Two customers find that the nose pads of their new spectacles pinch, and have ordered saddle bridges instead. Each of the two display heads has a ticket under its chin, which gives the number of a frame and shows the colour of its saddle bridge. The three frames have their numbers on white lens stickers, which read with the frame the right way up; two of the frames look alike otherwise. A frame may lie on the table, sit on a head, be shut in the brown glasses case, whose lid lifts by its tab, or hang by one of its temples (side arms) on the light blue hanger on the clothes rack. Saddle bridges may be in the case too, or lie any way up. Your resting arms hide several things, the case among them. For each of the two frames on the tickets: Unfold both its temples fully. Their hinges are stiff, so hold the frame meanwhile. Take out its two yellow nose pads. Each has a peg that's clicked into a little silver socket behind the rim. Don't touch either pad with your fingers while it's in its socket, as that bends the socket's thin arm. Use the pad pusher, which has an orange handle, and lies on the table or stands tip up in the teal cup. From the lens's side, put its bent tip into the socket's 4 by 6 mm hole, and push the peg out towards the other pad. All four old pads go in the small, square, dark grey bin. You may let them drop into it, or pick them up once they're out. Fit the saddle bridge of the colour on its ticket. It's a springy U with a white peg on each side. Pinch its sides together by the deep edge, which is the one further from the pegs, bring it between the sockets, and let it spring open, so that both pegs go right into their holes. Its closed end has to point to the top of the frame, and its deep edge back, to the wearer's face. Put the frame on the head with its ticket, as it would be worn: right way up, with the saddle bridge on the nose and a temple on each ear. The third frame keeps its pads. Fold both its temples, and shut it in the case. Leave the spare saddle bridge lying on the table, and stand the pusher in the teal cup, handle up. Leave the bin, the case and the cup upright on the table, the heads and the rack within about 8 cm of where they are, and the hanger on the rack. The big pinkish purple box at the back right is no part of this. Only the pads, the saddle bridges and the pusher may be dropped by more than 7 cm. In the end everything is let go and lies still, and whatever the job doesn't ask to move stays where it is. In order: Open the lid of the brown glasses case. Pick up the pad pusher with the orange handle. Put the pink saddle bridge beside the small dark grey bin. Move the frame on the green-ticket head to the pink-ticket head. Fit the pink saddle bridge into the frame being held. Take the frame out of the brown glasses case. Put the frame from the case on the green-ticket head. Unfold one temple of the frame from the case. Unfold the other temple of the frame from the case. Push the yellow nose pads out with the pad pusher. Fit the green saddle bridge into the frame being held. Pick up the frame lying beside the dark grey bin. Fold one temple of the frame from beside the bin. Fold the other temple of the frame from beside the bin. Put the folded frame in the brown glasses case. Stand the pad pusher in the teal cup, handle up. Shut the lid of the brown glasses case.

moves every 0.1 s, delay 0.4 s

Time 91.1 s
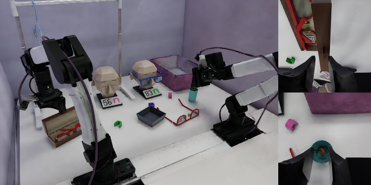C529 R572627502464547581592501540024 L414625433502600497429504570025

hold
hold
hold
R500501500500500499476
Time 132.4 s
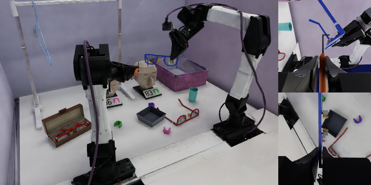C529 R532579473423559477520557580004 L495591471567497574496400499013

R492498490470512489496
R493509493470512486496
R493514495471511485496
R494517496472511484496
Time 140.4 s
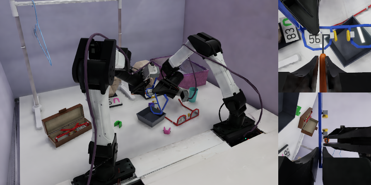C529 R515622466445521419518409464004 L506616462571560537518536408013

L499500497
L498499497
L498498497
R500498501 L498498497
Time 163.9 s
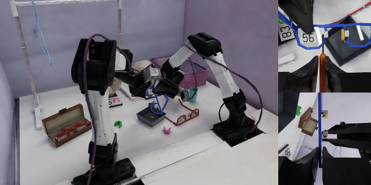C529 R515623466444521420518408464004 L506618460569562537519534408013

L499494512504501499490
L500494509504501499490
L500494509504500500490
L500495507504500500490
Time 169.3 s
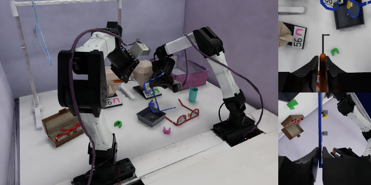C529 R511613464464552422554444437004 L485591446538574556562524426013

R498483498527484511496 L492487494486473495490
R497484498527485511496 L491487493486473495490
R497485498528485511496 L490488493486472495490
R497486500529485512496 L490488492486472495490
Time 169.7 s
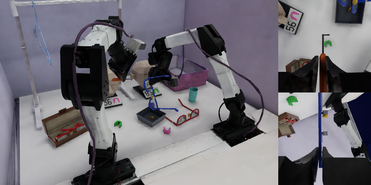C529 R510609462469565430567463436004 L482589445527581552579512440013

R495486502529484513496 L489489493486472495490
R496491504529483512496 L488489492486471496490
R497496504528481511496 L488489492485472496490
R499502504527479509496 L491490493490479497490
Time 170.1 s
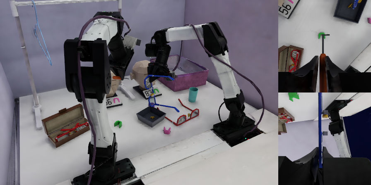C529 R510604460472576441578482440004 L480588444520587545591501459013

R500505504526477509496 L495492494494486498490
R500505505526476509496 L498494494498492499490
R499505506526475509496 L499492497500495500490
R499503506526475509496 L499492500501496500490
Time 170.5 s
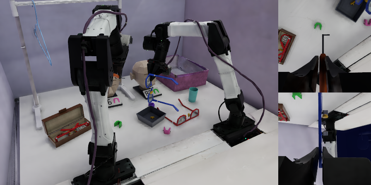C529 R510603458475585454588500452004 L477586443513592536598493482013

R499502506526475509496 L499492501502497501490
R499502507526475509496 L499493502502498501490
R498502508527475509496 L500496502
R498504508526475508496 L500498501
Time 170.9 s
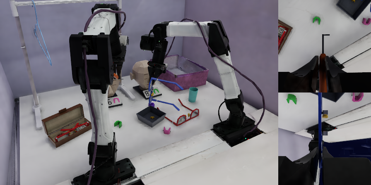C529 R512606457482591464596508473004 L476586441512594533599492488013

R499506508526475507496
R499508508526475506496
R499509509526475506496
R497508510526475506496
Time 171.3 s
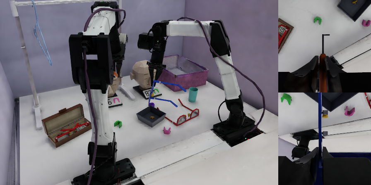C529 R513607455484596477599516498004 L476584441511593535599492490013

R496507510526475506496
R495506511526475506496
R495506511527475506496
R494505512527476506496
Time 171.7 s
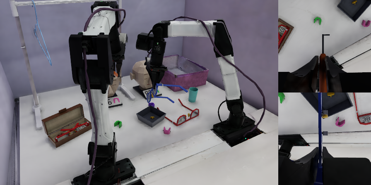C529 R516610453486599490596516524004 L476584441511593535599492490013

R493504513527476506496
R492503514527476506496
R491503514528477506496
R491503514528477506496
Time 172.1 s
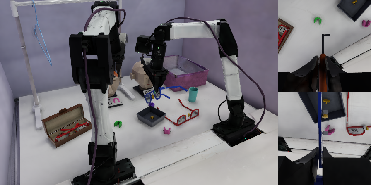C529 R518613452487599503587510549004 L476584441511593535599492490013

R490502513528477506496
R489501514529478506496
R488500514529478506496
R487500514529479506496
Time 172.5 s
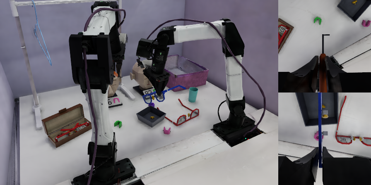C529 R520616451484597517573500569004 L476584441511593535599492490013

R486499514529479506496
R486498513530480506496
R486496513530480506496
R485495512531481506496
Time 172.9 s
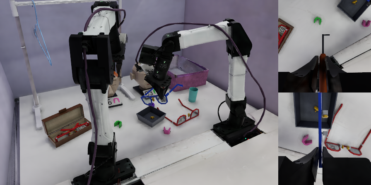C529 R522619450480593530555485582004 L476584441511593535599492490013

R485494512531482507496
R485494512531483507496
R486493511531483507496
R485491510531484507496
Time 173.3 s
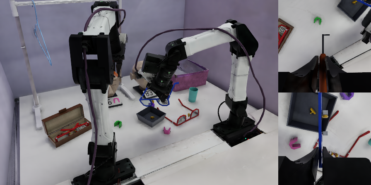C529 R523622449474587542534467588004 L476584441511593535599492490013

R485490509532485507496
R485489508532486507496 L510509501
R487489507532487507496 L520519503
R488488507532488507496 L530529504
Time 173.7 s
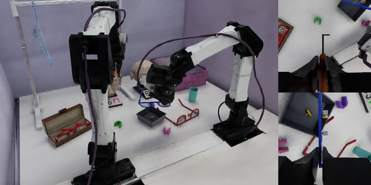C529 R524626449466577554515448584004 L476584441511593535599492490013

R488488506532489507496 L536534504
R487485506526493509496 L527523505503497498490
R488485505526494508496 L526521507505495498490
R490488504527495508496 L527522508505495498490
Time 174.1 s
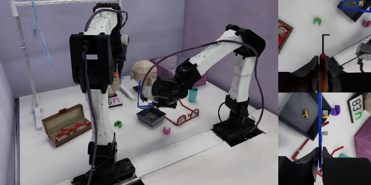C529 R525628449457565563498430571004 L480589442510594532599493487013

R493490504524497507496 L524519505504496499490
R494491504518499507496 L526521505504497498490
R492487505512502508496 L523521507504496498490
R492485506509504509496 L522524506503496499490
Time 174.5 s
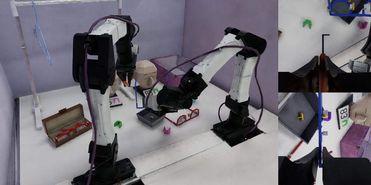C529 R524628449449552568490418556004 L488598443510594531599493487013

R495488506508504508496 L518524506502496499490
R496489505507504508496 L513523507502496499490
R496490504506504508496 L509524507501496500490
R497492504505503506496 L507522505
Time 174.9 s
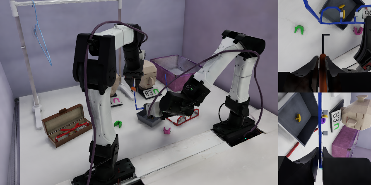C529 R523628448446546570487413547004 L495604444511594533599493487013

R499494503503503505496 L506518504
R500497502502502503496 L505517503
L503516502
L503517502
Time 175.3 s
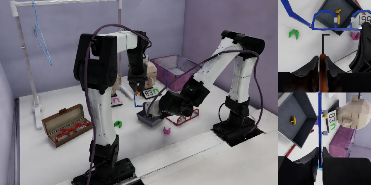C529 R522626449446541573492410543004 L498609445511593535599493488013

L503517501
L503515500
L502512499
L502510498
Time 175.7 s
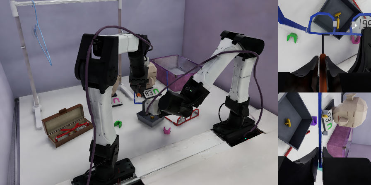C529 R522625450446537575495409541004 L499611447511593536599493489013

L501509498
L501509497
L501509497
L501507497
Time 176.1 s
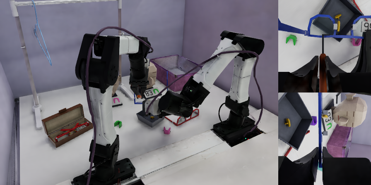C529 R522625450446537575495409541004 L499613447511593536599493489013

L501504498
hold
hold
hold
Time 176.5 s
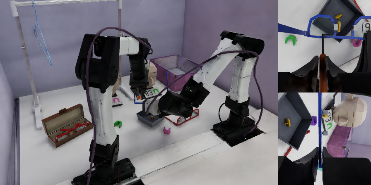C529 R522625450446537575495409541004 L500615447510593535599493490013

hold
hold
L501502501
L502504503
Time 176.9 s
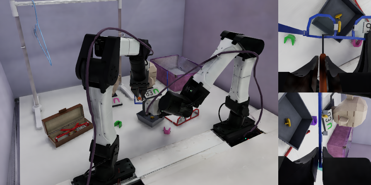C529 R522625450446537575495409541004 L500615447510593535599493490013

L503506504
L503507505
L504508505
L504507506
L504507506
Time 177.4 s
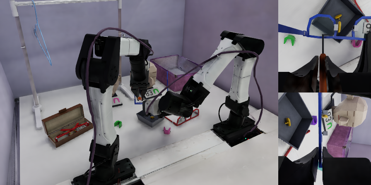C529 R522625450446537575495409541004 L500616447510593535599493490013

L504507506
L502505504
L501503502
L502501501
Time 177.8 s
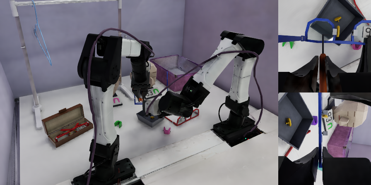C529 R522625450446538575495409542004 L501618449510593535599493490013

L503500500
L504500500
L505500500
L504499501
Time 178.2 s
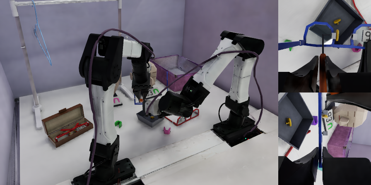C529 R522625450446538575494409542004 L502619449510593535599493490013

L504499501
L504498501
L503498501
L503498501
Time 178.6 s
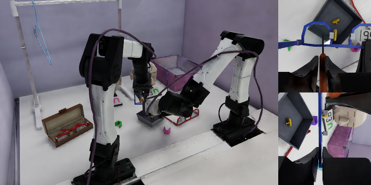C529 R522625450446538575494409542004 L503619449509593535599494490013

L503498501
L503498501
L503498501
L503497501
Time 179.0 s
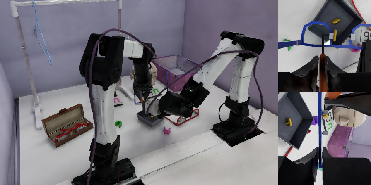C529 R522625450446538575494409542004 L503620449509593535599494490013

L503497501
L502497502
L502497502
L501497502
L501497501
L501497501
L501497501
L501497501
L501498501
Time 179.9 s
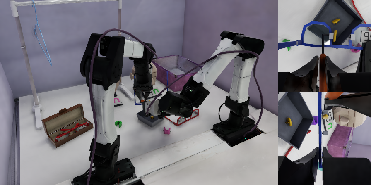C529 R522626450446538575494409542004 L503620449508593535599495491013

L501498501
L501498501
L501499500
L502499499
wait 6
L503500500
L505500499
L507500499
L508499499
L504499500
L505499500
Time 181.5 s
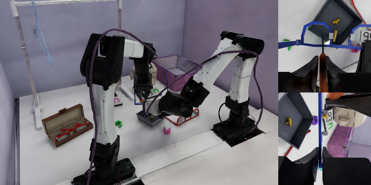C529 R522626450446538575494409542004 L503620449508593535599495491013

L507499500
L509498499
L509498499
L508499499
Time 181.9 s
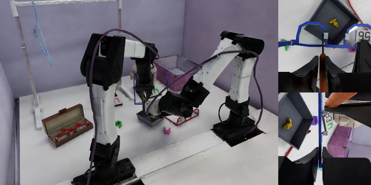C529 R522626450446538575495409542004 L505619449508593536599495490013

L508499499498501497490
L507500499498501497490
L504500499498501497490
L501501500498501497490
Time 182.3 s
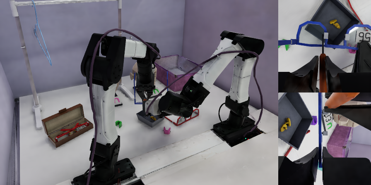C529 R522625450446537576495409541004 L505619449506593537600497491013

L498501500498501497490
L495502501498501497490
L492502501498502497490
L490503501498502498490
L490503501
L489503501
L486503502
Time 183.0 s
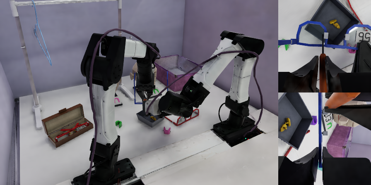C529 R522625450446537576495409541004 L505619449508593536600495491013

L486503502
L486503501
L487504501
L487503501
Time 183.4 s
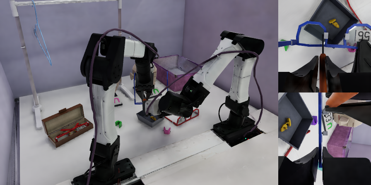C529 R522625450446538575495409542004 L505619449510593535599493490013

L487504501
L487503501
L488504501
L489503501501499503490
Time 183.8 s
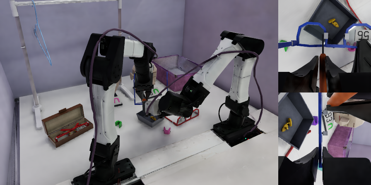C529 R522626450446538575494409542004 L505619449512593534599492489013

L492503500501499503490
L494502500
L496501500
L496501500
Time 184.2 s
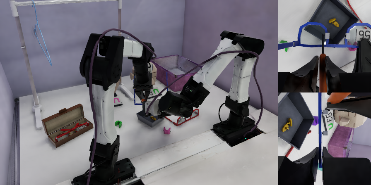C529 R522626450446538575494409542004 L504619449513593534599491488013

L497500500
L497500500
hold
hold
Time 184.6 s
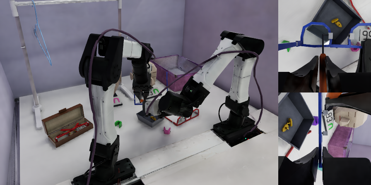C529 R522626450446538575494409542004 L503620449512593535599492488013

L502500498
L502500498
L502500498
L502501498
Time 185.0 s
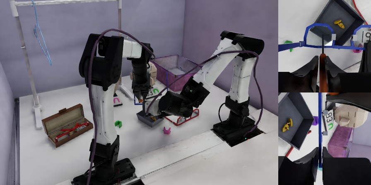C529 R522626450446538575494409542004 L501620450509593536599494489013

L502500498
L499488494
L495475489
R509494505503498495496 L485471481503501499490
R518489510506496489496 L476469476508502498490
R522488511507495487496 L475477477509503498490
R525485513508495486496 L471493473509505498490
R525487514508495484496 L471506475509506499490
R527489515508494482496 L468514474510507499490
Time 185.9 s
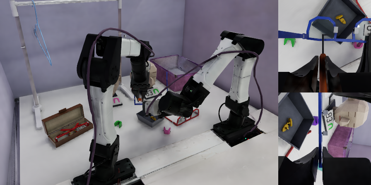C529 R523625450446538575492409541004 L498613446510592539599494490013

R522493513507495485496 L479507485510507499490
R523492513507495484496 L480504493513508498490
R524493513507495483496 L478507497515509497490
R527492515507494481496 L470514493516509497490
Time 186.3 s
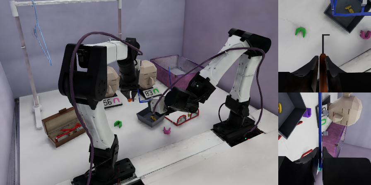C529 R529620453446539575480408533004 L487613435511588546599494488013

R529491516508494480496 L472518506516509498490
R529491516508494479496 L480517524517512498490
R529493515508493478496 L486521538516513498490
R523499512505495482496 L493515534513511498490
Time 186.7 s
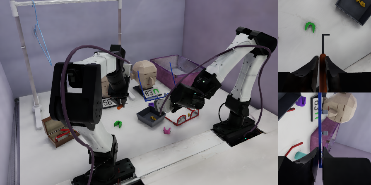C529 R535616456447539575469409526004 L477616429513582556599493486013

R523499512505495481496 L494515537513510498490
R523499512505495481496 L494512540515510499490
R526498513506494479496 L489517546515509498490
R522500511505495483496 L492516536511507499490
